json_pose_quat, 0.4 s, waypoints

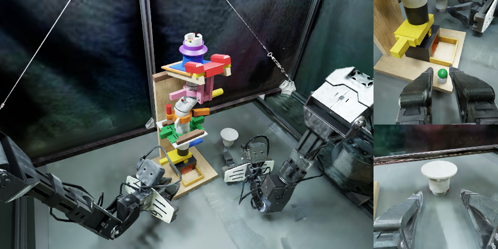R 209 -185 30, 98 -17 -8, -17 -98 0, 53. L 158 46 45, 42 -83 -37, -89 -45 0, 22. Camera -225 189 633, 67 -32 -67, -42 -91 1
{"right": {"position": [0.209, -0.185, 0.030], "rotation": [0.059, 0.731, -0.064, 0.676], "gripper": 0.053}, "left": {"position": [0.158, 0.046, 0.045], "rotation": [0.295, 0.706, -0.432, 0.477], "gripper": 0.022}}

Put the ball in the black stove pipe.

{"right": {"position": [0.209, -0.185, 0.029], "rotation": [0.059, 0.732, -0.065, 0.676], "gripper": 0.054}, "left": {"position": [0.157, 0.046, 0.046], "rotation": [0.296, 0.705, -0.434, 0.477], "gripper": 0.013}}
